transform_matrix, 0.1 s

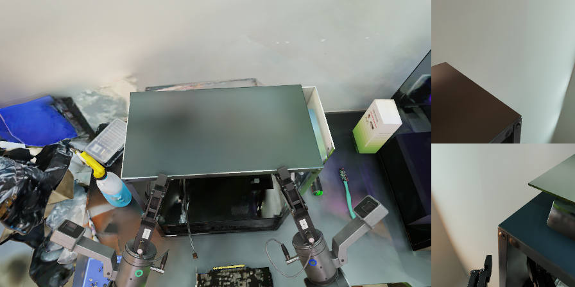R 344 -95 416, 69 38 62, 67 0 -74, 45. L 346 108 413, 69 -37 62, -67 1 75, 44. Camera 138 32 878, 50 -3 -86, -6 -100 0
right matrix: 0.282 0.668 0.689 0.344 -0.925 0.000 0.379 -0.095 0.254 -0.744 0.618 0.416; gripper: 0.045
left matrix: 0.283 -0.666 0.690 0.346 0.927 0.005 -0.375 0.108 0.246 0.746 0.619 0.413; gripper: 0.044

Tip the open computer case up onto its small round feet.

right matrix: 0.284 0.667 0.689 0.336 -0.925 0.000 0.381 -0.097 0.254 -0.745 0.617 0.408; gripper: 0.046
left matrix: 0.288 -0.662 0.692 0.338 0.925 0.006 -0.379 0.110 0.247 0.749 0.615 0.404; gripper: 0.045
